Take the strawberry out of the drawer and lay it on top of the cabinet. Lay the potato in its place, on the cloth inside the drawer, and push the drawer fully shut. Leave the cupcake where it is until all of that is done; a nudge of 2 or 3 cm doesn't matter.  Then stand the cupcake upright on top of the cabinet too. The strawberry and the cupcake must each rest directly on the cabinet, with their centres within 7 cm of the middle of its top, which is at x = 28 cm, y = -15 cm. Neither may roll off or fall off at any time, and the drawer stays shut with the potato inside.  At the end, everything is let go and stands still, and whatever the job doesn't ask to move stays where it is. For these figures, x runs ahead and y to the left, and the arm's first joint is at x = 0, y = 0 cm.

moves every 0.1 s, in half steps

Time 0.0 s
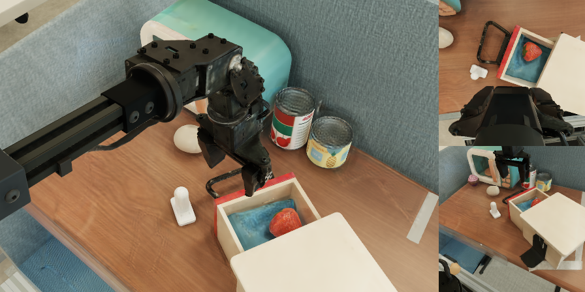C551 R505608327509600500430506571048

R516506500500486498495
R529508502500470498495
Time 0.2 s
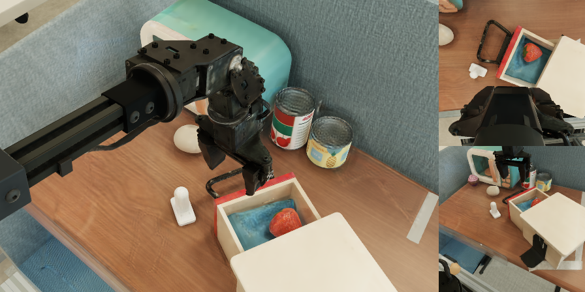C551 R506609327509600499424507565045

R539516501499448496500
R547522499499432494500
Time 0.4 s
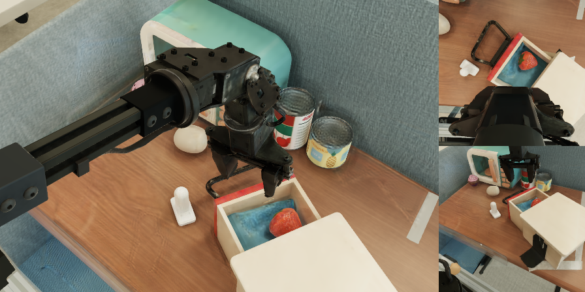C551 R511611327511599500412510546044

R538530497497426495500
R530536495495428497500
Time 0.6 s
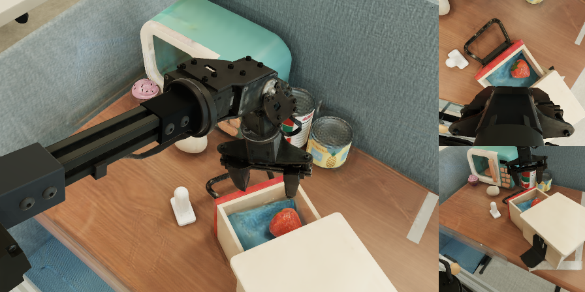C551 R516613327514599502403513519044

R521542495495428497500
R518546498495426497500
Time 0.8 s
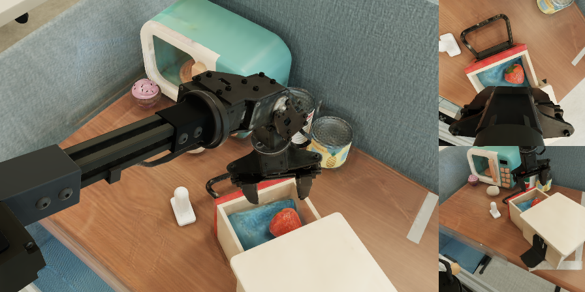C551 R519617326515599504402515490044

R510546498496438499500
R506544499496450499500
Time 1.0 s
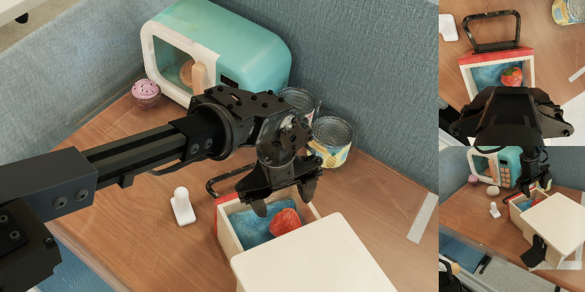C551 R520622326515599505407516468044

R500532500498472500500
R496520501500488502500
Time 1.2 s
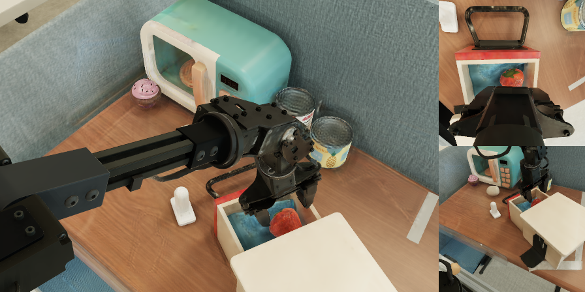C551 R521625326515599505409516461044

R495508503500494500500
R494502501
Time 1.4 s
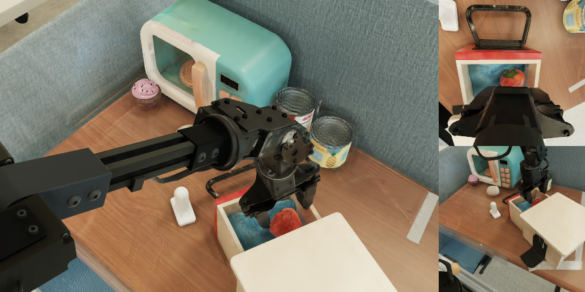C551 R521625326515599505410516459044

R494502501
R495500503
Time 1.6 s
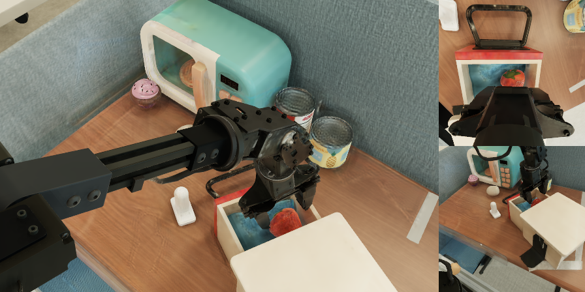C551 R521626326515599505410516459044

R497500503
R497500503
R497500503
R497500503
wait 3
R500508500
R500518500
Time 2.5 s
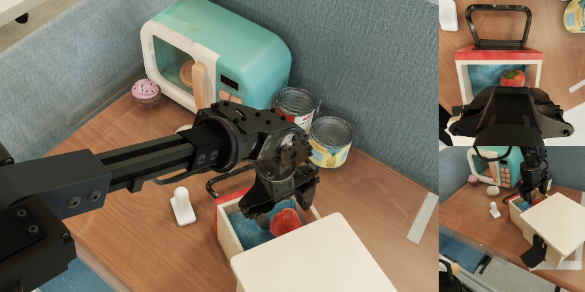C551 R521626326515599505410516459044

R502524500
R502530500
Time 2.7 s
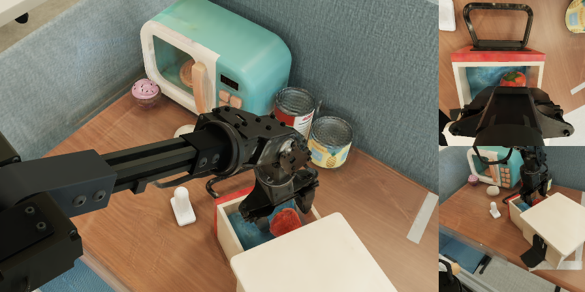C551 R521629326516599506410517459044

R507526505502500502500
R512522508
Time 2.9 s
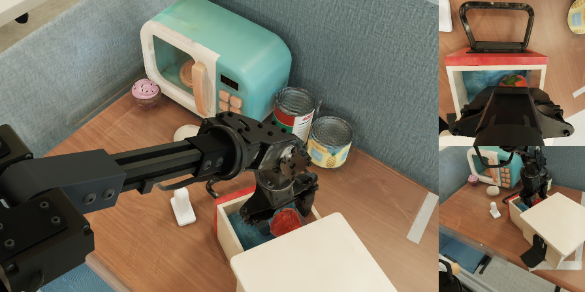C551 R521631327515599506410516459044

R507526503
R499532496498500500500
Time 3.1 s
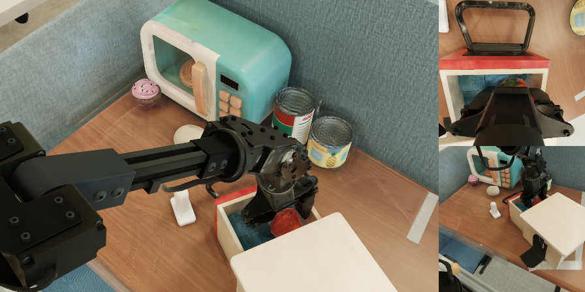C551 R522634327515599507410517459044

R499524496
R500518498
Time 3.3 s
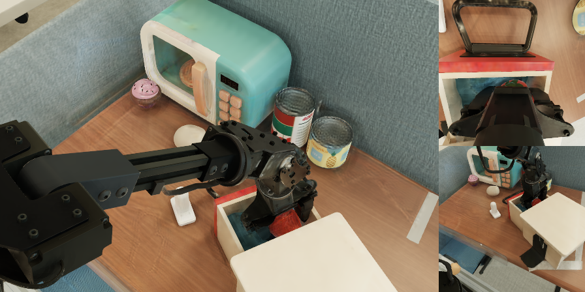C551 R522635327515599507410517459044

R500510498498500502460
R500508498498500502460
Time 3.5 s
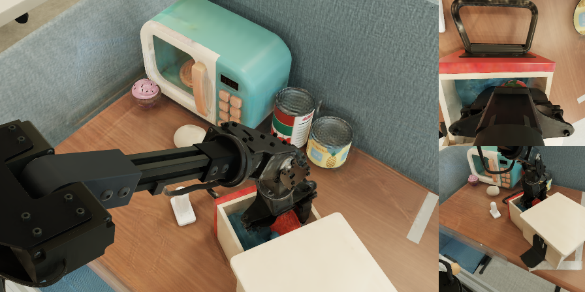C551 R522636327515599507410517459039

R500506498498500502461
R499506496498500500462
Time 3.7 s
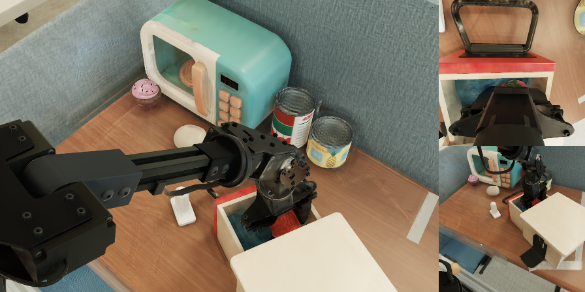C551 R522636327515599507410517459039

R502504498498500500462
R500504498
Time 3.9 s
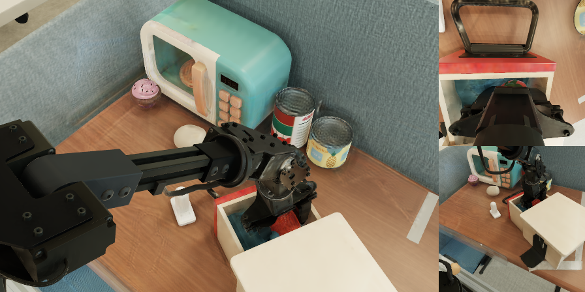C551 R522636327515599507410517459038

R500504498
hold
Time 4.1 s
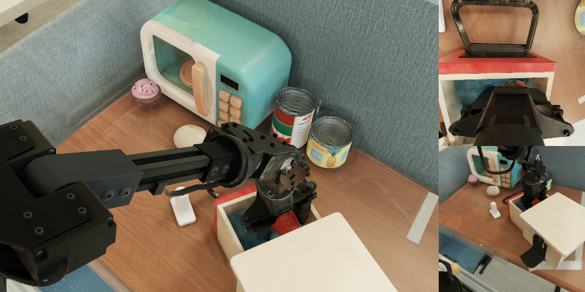C551 R522636327515599507410517459038

hold
hold
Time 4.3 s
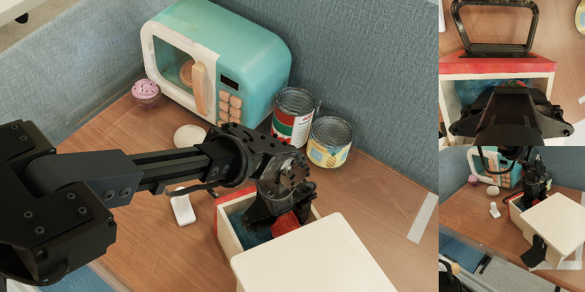C551 R522636327515599507410516459038

hold
hold
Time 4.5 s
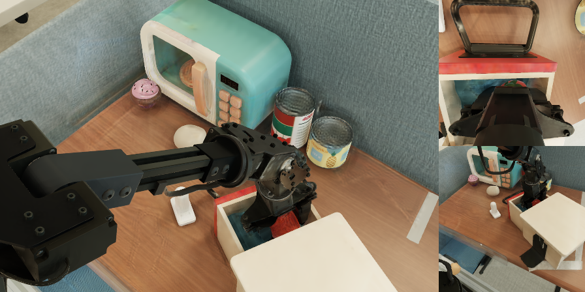C551 R522636327515599507410516459038

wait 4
R498478509
R497456515502498498490
